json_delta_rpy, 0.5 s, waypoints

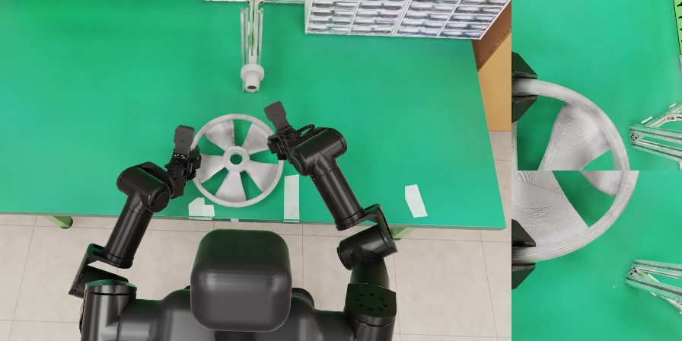R 586 -73 92, 53 25 -81, 51 -86 6, 16. L 535 183 93, 74 -6 -67, -15 -99 -7, 17. Camera -12 -25 1324, 37 1 -93, 5 -100 1

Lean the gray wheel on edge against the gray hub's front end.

{"right": {"position": {"x": -29.4, "y": -36.7, "z": 84.1}, "rotation": {"roll": 12.9, "pitch": -31.6, "yaw": -13.2}, "grip": 0.00}, "left": {"position": {"x": 9.6, "y": -32.2, "z": 107.3}, "rotation": {"roll": 12.4, "pitch": -31.7, "yaw": -13.6}, "grip": 0.00}}
